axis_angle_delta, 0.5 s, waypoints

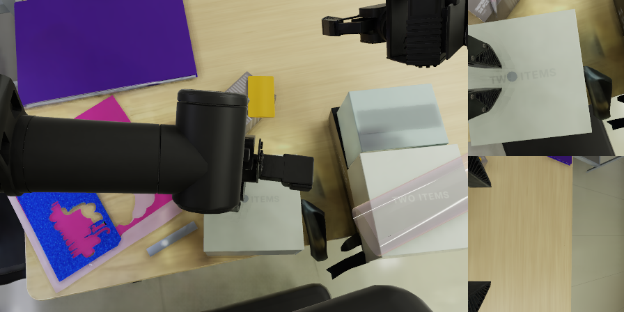R 588 -308 252, 66 0 -75, 0 -100 1, 108. L 329 -22 144, -2 -6 -100, -95 32 0, 28. Camera 154 17 880, 32 -7 -94, -21 -98 0

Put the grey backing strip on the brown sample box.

right position: 0.0 0.0 0.0; rotation: 0.60 0.79 -0.12 0.1
left position: -1.8 10.9 -1.9; rotation: 0.11 0.02 0.99 19.2; gripper: 2.8
